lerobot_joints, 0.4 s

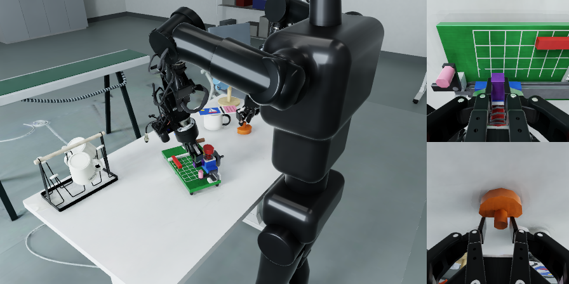R joints 96 -16 -68 91 1 -15 -10, 376 -303 43, 36 -13 -92, 32 95 -1, 40. L joints -102 6 55 -78 -69 -5 31, 322 97 77, -10 -24 -97, 90 -44 1, 16. Camera -257 801 704, 50 -69 -52, -81 -59 0
{"right_j1.pos": 95.9, "right_j2.pos": -15.8, "right_j3.pos": -67.8, "right_j4.pos": 90.5, "right_j5.pos": 1.2, "right_j6.pos": -15.3, "right_j7.pos": -10.3, "right_grip.pos": 45, "left_j1.pos": -102.2, "left_j2.pos": 6.4, "left_j3.pos": 55.3, "left_j4.pos": -77.6, "left_j5.pos": -68.6, "left_j6.pos": -4.7, "left_j7.pos": 30.8, "left_grip.pos": 18}

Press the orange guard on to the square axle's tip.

{"right_j1.pos": 94.7, "right_j2.pos": -15.4, "right_j3.pos": -67.5, "right_j4.pos": 89.1, "right_j5.pos": 1.2, "right_j6.pos": -15.1, "right_j7.pos": -10.0, "right_grip.pos": 40, "left_j1.pos": -102.2, "left_j2.pos": 6.4, "left_j3.pos": 55.3, "left_j4.pos": -77.6, "left_j5.pos": -68.6, "left_j6.pos": -4.7, "left_j7.pos": 30.8, "left_grip.pos": 0}
